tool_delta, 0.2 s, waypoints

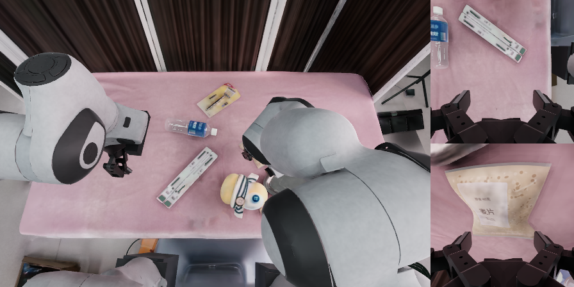R 149 830 364, -16 83 54, -84 17 -51, 85. L -226 559 217, 1 100 2, -10 2 -99, 85. Camera 873, -1 92 40, 100 1 0

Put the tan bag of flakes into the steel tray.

R510502510500500499500
